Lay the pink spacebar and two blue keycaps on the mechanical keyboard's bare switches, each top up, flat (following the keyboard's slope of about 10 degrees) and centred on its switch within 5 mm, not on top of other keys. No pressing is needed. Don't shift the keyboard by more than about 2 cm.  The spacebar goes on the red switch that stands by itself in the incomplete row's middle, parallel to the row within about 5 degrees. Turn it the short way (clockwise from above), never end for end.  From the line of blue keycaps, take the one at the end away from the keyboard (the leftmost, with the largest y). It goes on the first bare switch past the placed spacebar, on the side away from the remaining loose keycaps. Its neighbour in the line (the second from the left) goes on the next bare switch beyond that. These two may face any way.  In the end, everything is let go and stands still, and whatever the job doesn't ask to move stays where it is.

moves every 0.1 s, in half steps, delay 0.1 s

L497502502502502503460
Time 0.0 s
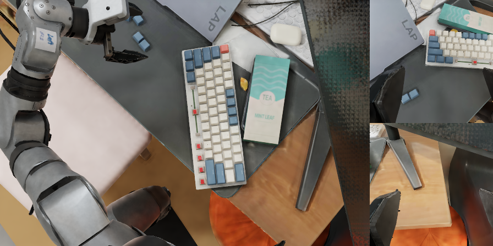C579 R552695227564533570573503432080e487677167 L483676326580560508513495401080e434663280

L491506504503502508460
L481512508505506514471
L477514512507508520490e482464503
L467522516509512526500e481456504
L466522517512516526500
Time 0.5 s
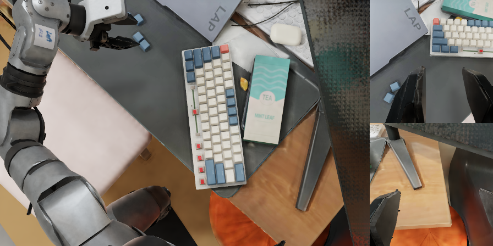C579 R552695227564533570573503432080e487677167 L479679328573568508511500401037e433661281

L460526524514516529500
L453530524516516535500
L449534525515518538500e498460511
L447534526514518539500e500458510
L450532526514518537500
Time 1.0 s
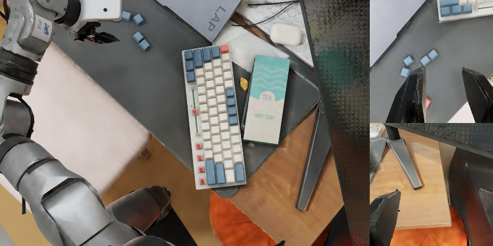C579 R552695227564533570573503432080e487677167 L469686333553584508497511401036e431653282

L454534526515516534500
L450536526515516538500
L448536528517516540500
L447536526515518541500
L447538526515518541500e513484511
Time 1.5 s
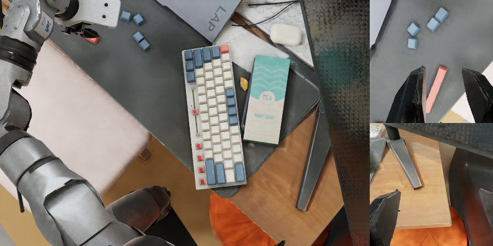C579 R552695227564533570573503432080e487677167 L459694338529595512480518404036e433648285

L449540525515518541500
L449540525514516539500
L450544524514516539500
L451540521514514539500
L462528515511510529500
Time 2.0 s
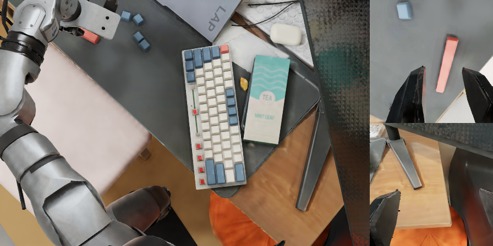C579 R552695227564533570573503432080e487677167 L449703344501598522459520411036e436648287

L468526511508508524500
L474526509508506521500
L475524510508506521500
L480522507505502514500
L486518505503500508500
